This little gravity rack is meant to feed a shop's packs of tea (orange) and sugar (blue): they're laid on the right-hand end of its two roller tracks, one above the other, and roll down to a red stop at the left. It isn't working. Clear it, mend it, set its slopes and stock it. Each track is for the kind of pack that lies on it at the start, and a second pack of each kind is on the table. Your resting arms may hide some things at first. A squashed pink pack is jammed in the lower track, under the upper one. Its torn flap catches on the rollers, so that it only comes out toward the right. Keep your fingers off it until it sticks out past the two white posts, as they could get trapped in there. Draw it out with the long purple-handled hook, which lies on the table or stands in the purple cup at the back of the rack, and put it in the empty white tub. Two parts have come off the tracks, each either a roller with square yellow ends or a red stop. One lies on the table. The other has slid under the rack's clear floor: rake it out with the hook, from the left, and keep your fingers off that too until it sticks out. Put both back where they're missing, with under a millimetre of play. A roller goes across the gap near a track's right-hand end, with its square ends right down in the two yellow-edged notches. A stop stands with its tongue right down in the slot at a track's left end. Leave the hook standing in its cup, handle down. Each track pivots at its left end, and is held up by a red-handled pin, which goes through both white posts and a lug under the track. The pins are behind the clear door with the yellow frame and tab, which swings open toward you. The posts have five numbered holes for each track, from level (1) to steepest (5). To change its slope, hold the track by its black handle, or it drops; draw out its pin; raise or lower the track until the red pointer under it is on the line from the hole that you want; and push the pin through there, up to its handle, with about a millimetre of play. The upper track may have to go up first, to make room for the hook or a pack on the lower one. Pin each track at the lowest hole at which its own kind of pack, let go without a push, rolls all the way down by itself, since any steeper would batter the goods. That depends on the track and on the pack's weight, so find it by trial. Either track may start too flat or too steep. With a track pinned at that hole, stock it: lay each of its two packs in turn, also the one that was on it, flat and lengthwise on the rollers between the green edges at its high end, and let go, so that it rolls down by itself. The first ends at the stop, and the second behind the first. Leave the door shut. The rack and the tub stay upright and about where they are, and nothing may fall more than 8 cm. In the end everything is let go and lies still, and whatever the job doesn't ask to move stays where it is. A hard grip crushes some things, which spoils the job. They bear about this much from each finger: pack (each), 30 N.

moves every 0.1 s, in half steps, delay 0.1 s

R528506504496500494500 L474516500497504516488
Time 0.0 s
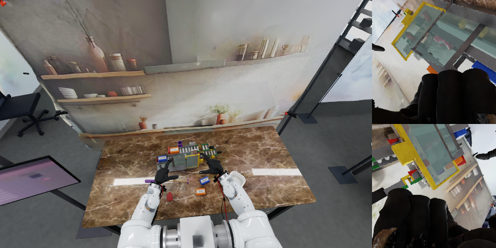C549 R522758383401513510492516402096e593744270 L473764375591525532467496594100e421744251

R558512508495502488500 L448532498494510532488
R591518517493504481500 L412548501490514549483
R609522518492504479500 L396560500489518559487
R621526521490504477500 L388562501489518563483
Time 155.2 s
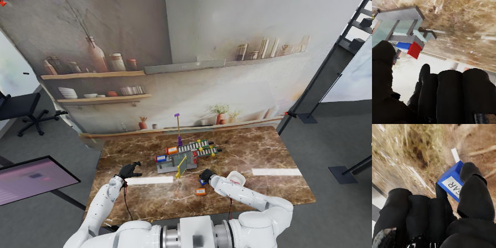C549 R534802377492600497541501409037e610724303 L411771379579558521474500597054e387713264

R502504498500502498465
R502504498
R502502498
R502502496
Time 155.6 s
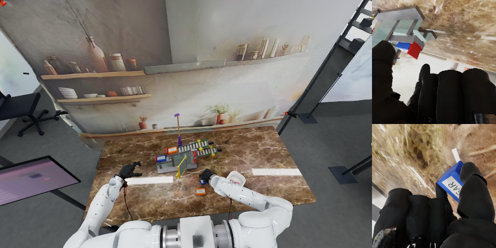C549 R534802377492600497541501409037e610725303 L411771379579558521474500597054e387713264

R502502496
R502502498
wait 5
R500488498
R500476498
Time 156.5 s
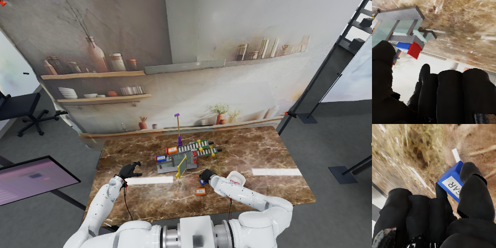C549 R534802377493600497541500409037e610724303 L411771379579558521474500597054e387713264

R486460503502504502490
R471448510504510504490
R433460509508528505490
R401476506510544505490
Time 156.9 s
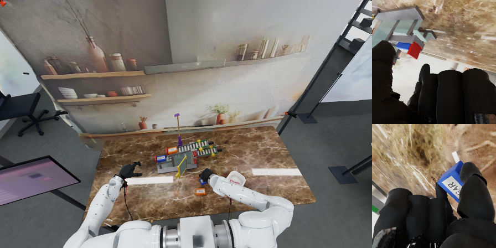C549 R532797376494600497533499406037e609725304 L411771379579558521474500597054e387713264

R414500497506530506490
R456518501502512504490
R489522507
R493516508
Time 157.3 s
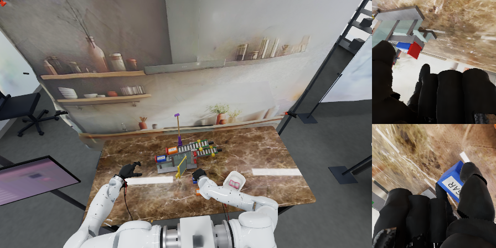C549 R520798376493600501516502401037e597733307 L411771379579558521474500597054e387713264

R495510508
R493506508
R493502508
R493498508
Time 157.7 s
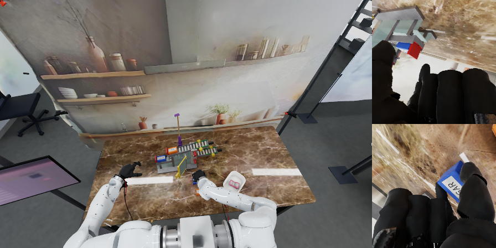C549 R520802376493600501516502401037e596735306 L411771379579558521474500597054e387713264

R496498506
R496498506
R496498504
R496498504
R496498504
R496498504
R498498504
R498498504
R496498504
R496498504
R498498504
R498498504
R496498504
R496498504502500502516
R498498504502500502516
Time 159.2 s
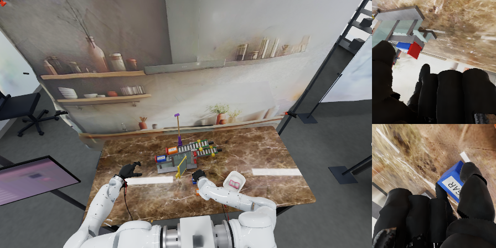C549 R520802376493600501516502401037e596735306 L411771379578558521474500597054e387713264

R498498504502500502519
R496494506502502502509
R498478506
R498462504
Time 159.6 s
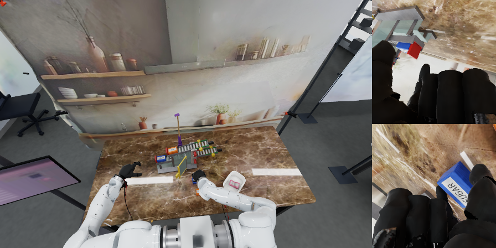C549 R519802376492600501515502401053e596735306 L411771379578558521474500597054e387713264

R500456504499498514500
R500460504496498526500
R508470507493498544500
R508476505489498561500
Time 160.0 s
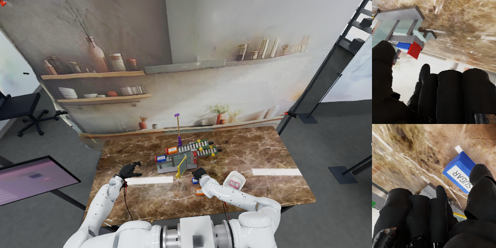C549 R519795376478597498516502401053e601732304 L411771379578558521474500597054e387713264

R517486507489500565500
R517494507487500565500
R518506505490500547500
R517512507494500530500
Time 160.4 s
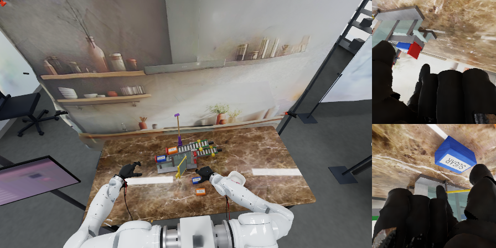C549 R519791376439578489518500402053e609729296 L411771379578558521474500597054e387713264

R506516502497500514500
R504518504
R498510500
R498504498
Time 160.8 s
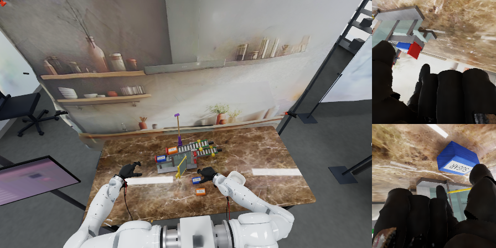C549 R521794377429570487518500402053e609730294 L411771379578558521474500597054e387713264

hold
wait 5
R498510500
R498522498
R500534496
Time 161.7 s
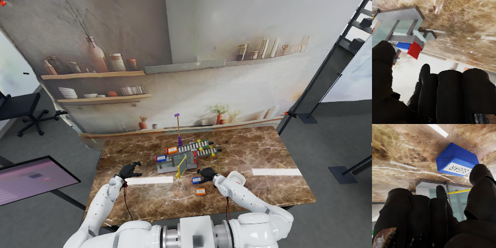C549 R521796377429570487518501402053e608731294 L411771379578558521474500597054e387713264

R500536498
R500530498
R500524500
R500514500498500500460
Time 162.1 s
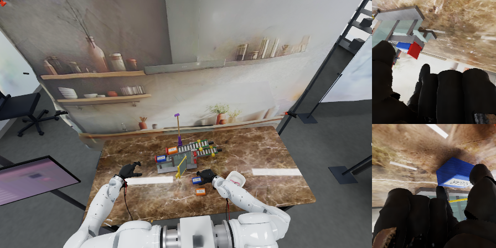C549 R520802376429570487518500402053e606733294 L411771379578558521474500597054e387713264

R500506500498500500460
R502502502500500498465
R502502502500500498465
R502502502500500500465
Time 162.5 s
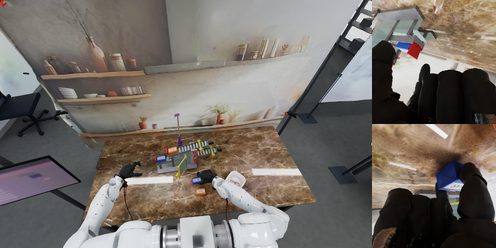C549 R520803376429570487518500402038e605734295 L411771379578558521474500597054e387713264

hold
hold
R502486500
R502470500
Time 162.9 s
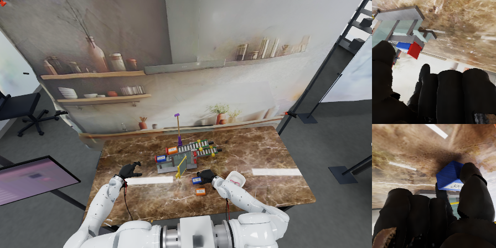C549 R520803376429569487519500402038e605734295 L411771379578558521474500597054e387713264

R515442507
R529424512
R559412521502500498490
R576406524
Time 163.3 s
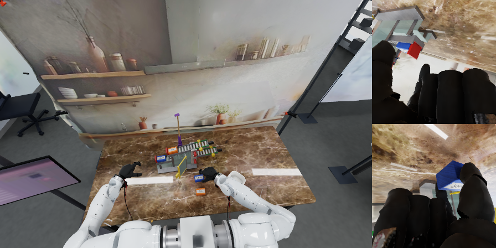C549 R524795377430570486518499402038e610729294 L411771379578558521474500597054e387713264

R586402529
R586402529504500498490
R580410534
R573416540
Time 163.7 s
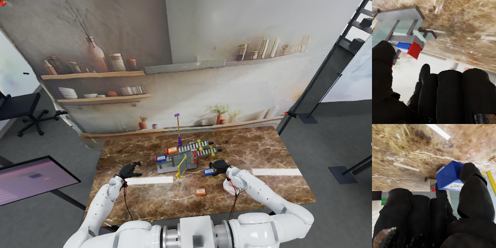C549 R543775382431571487517498402038e622714293 L411771379578558521474500597054e387713264

R555438560502500498490
R542458579
R516482602504502498490
R503498619
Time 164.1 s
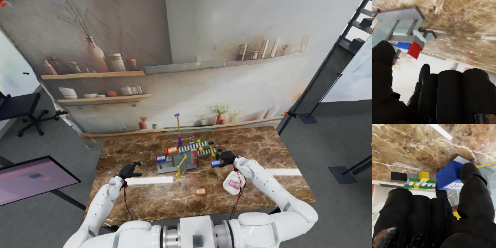C549 R553766395432572487517498402038e622711297 L411771379578558521474500597054e387713264

R490510626
R492514630502502500490e408538597
R488512603
R486508575
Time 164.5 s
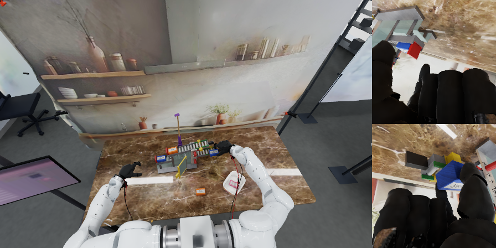C549 R552769418433573488517499401038e608720313 L411771379578558521474500597054e387713264

R483506539
R479504510500500500490
R486500501
R492496499
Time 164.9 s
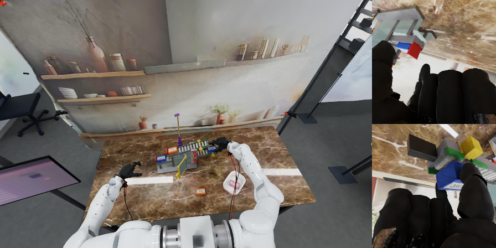C549 R549771425433573488516499401038e601721319 L411771379578558521474500597054e387713264

R496496502
R498496502
R498496502
R496494500
R496496500
hold
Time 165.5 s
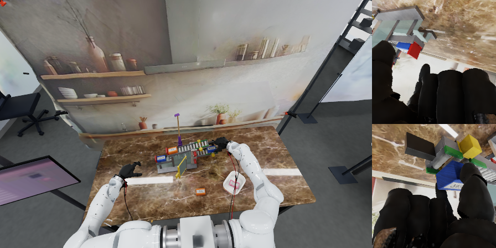C549 R548771425433573488516499401038e600721320 L411771379578558521474500597054e387713264

hold
hold
R502504500
R502508500502500498490
R502512500
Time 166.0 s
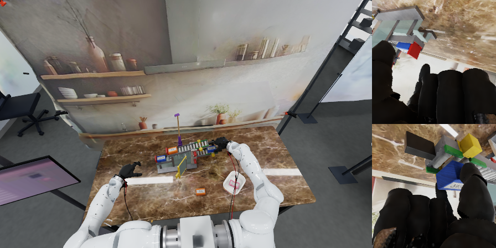C549 R549771425433574488517499401038e600721320 L411771379578558521474500597054e387713264

R498512498
R498512500
R498512500
R500508500
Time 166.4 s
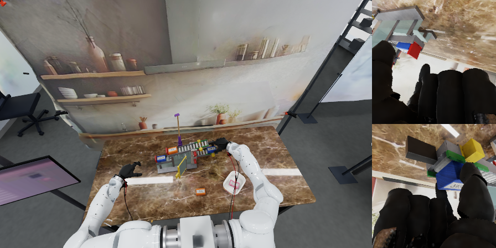C549 R549773425434574489516500401038e600721320 L411771379578558521474500597054e387713264

hold
hold
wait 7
R500500498500500500529
R500500500500500500529
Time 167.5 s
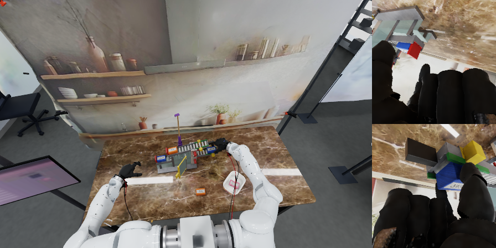C549 R549774425434574489517500401038e600721320 L411771379578558521474500597054e387713264

R500500500500500500523
R500500500500502500505
hold
hold
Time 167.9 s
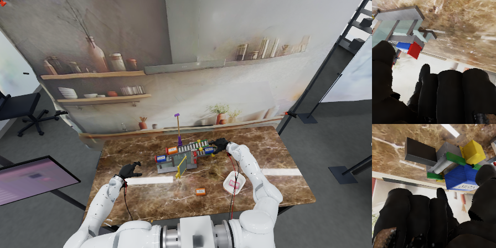C549 R549774425434574489516500401061e600722320 L411771379578558521474500597054e387713264

hold
R512486501
R522470504
R520470506
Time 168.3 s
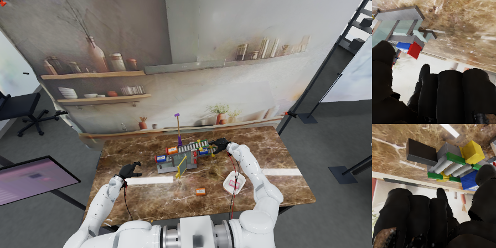C549 R550772425434574489516499401062e601721319 L411771379578558521474500597054e387713264

R512476505
R500456496
R493428489502498496500
R483394485504498494500
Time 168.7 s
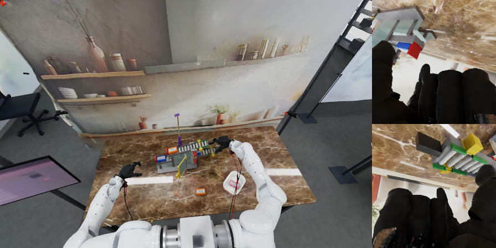C549 R552767425434574489516499401062e603719319 L411771379578558521474500597054e387713264

R479372480503498492500
R477360480505498492500
R477358482504500494500
R479360480504500494500
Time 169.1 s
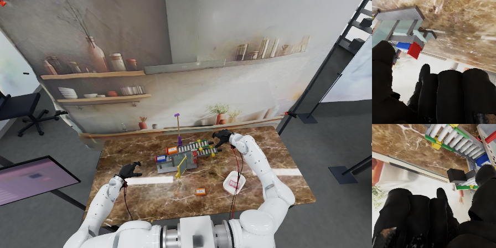C549 R549741421438578489516498401062e610712318 L411771379578558521474500597054e387713264

R479360480507498492500
R477364480505498492500
R473366480505500492500
R451390480505500492496
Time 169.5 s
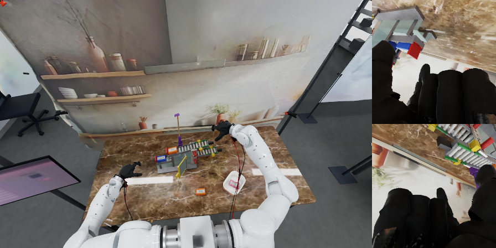C549 R546715416443581490516498401062e610705321 L411771379578558521474500597054e387713264

R429412478504498494500e463484543
R400450476505498492500e446494548
R381470477504498494500
R366490474501496492500
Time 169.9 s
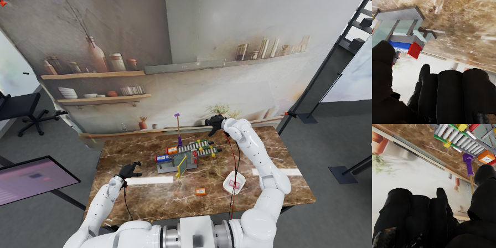C549 R530700412447585492515500401061e602701330 L411771379578558521474500597054e387713264

R363496475501498492500
R362498473503496492500
R366500474503498492500
R375512478501498492500
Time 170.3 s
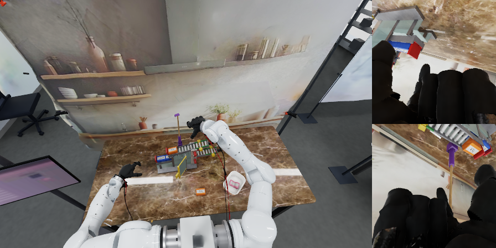C549 R503699408452587493515500401061e587700339 L411771379578558521474500597054e387713264

R385526483501498492500
R410558497501500492500
R429582505501500492500
R451612514499500490500
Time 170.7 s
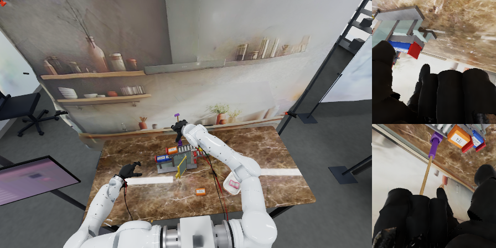C549 R482707406456590494516501401061e572699343 L411771379578558521474500597054e387713264

R463626517501500490500
R470636520499500492500e465554483
R470638520499500492500e459552481
R477616514498500494500
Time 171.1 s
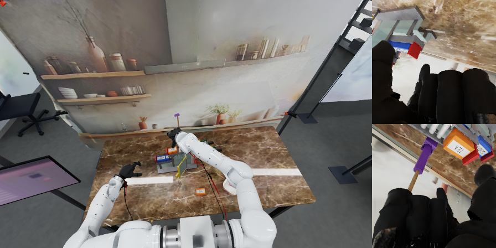C549 R475731411462592495516501401061e565707342 L411771379578558521474500597055e387713264

R483594509498500494500
R494558506
R500538500
R500516500
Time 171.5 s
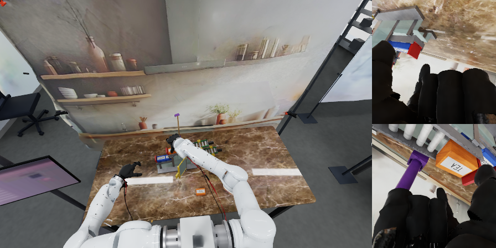C549 R472747412465593494516500401061e560712339 L411771379578558521474500597055e387713264

R500508498
hold
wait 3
R502510502
R504522502500502498500
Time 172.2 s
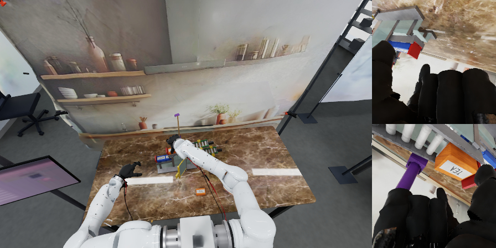C549 R472748412465593495516500401061e560713339 L411771379578558521474500597055e387713264

R506534500
R504536500
R504530500498500500493
R504522500498500500493
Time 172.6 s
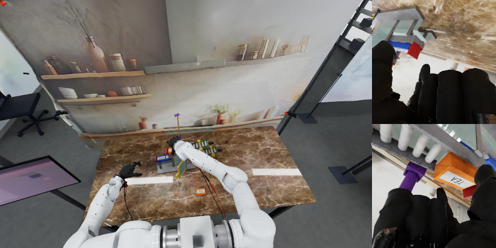C549 R473754413465594495515500401058e560715338 L411771379578558521474500597055e387713264

R502512500500500500460
R500508498500500500460
R500504500500500500465
R502504500500500500465
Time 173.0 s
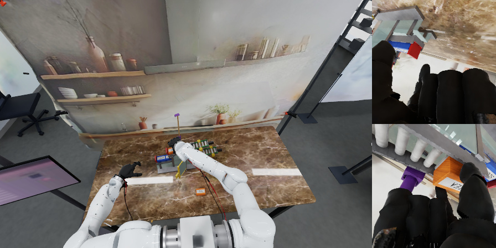C549 R473756413465594495515500401037e560716337 L411771379578558521474500597055e387713264

R502504498500500500465
R502504498
R502504498
hold
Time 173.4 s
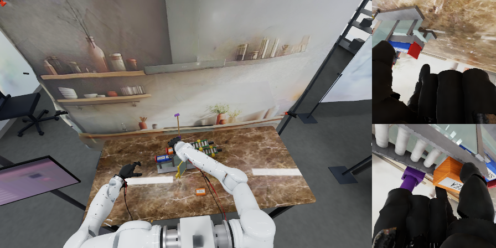C549 R473756413465594495515501401037e560716337 L411771379578558521474500597055e387713264

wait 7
R502490500
R504478500
R502474500
R498472504
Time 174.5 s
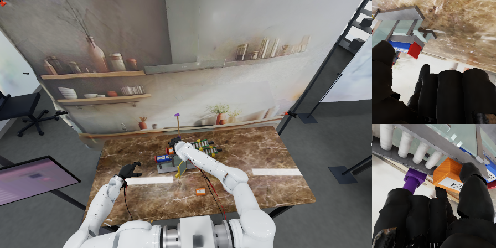C549 R475755413466594494515499401037e562715337 L411771379578558521474500597055e387713264

R509454485
R523434468
R545428467
R562430471504498504490
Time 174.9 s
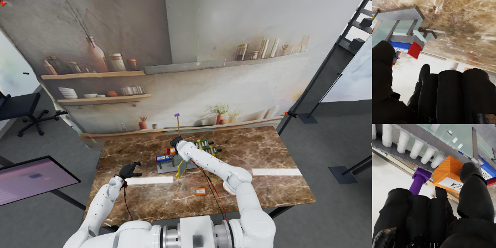C549 R479748408467594493515498401037e568714337 L411771379578558521474500597055e387713264

R599450492
R622466509
R640480525
R642484529506500504490
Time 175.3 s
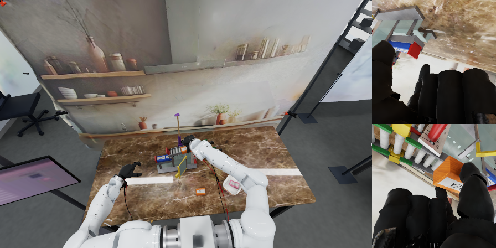C549 R498742406466594493515499401037e584713335 L411771379578558521474500597055e387713264

R623486544506502504490e569498461
R600488554e540496477
R558490559
R533494563
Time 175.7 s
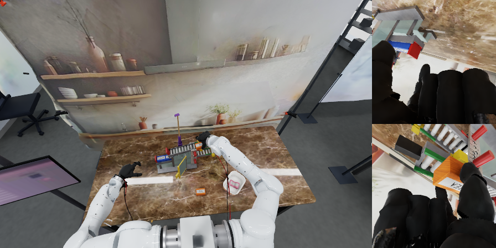C549 R524741415465593495515500401037e599712327 L411771379578558521474500597055e387713264

R499496536
R485498513
R482496503
R490492503
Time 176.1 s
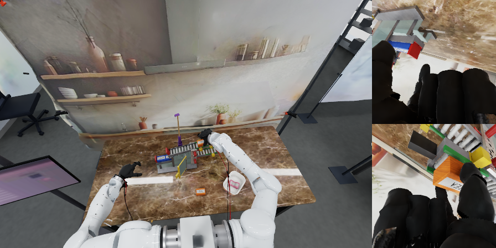C549 R526743421464593495515500401037e597712329 L411771379578558521474500597055e387713264

R496490504
R496490504
R496490504
R496490504
R498492504
R498496502
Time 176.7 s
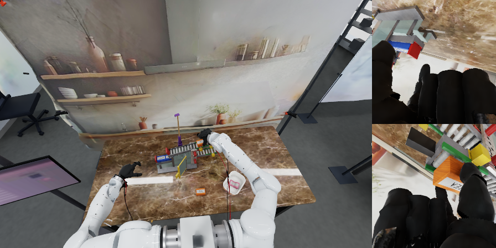C549 R525742421464593496515501401037e597712329 L411771379578558521474500597055e387713264

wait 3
R500502500
R502506502
R502512500
R502514500
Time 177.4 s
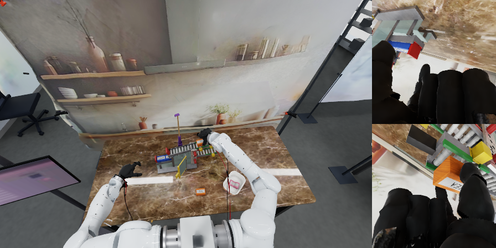C549 R525742421464593496515502401037e597712329 L411771379578558521474500597055e387713264

R502514498
R504514498
R504512498
R504508500
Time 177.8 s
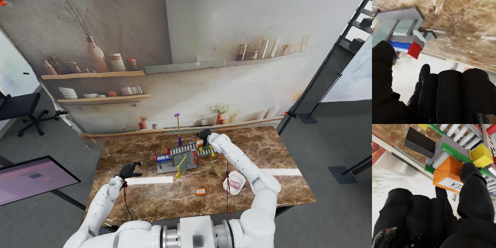C549 R525744421463593496515502401037e597713328 L411771379578558521474500597055e387713264

R502504500
hold
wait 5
R500500500498502500530
R500500500498502500530
